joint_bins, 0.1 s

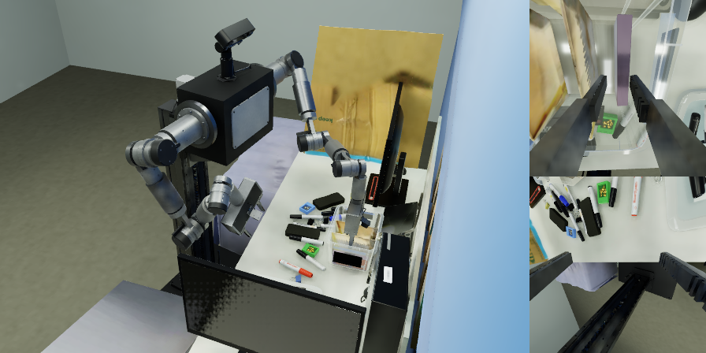R joints 110 -103 -80 -127 30 145 19, 278 -142 228, 0 53 -84, 0 -84 -53, 91. L joints -127 -118 129 -55 -7 98 -62, 545 61 109, 1 -5 -100, 24 -97 5, 25. Torso joints 666. Base. Camera 981 -1210 1285, -44 70 -56, 85 53 0

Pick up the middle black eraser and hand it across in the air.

128 128 128 128 128 128 128 255 127 128 128 125 128 131 128 68 128 128 128 128
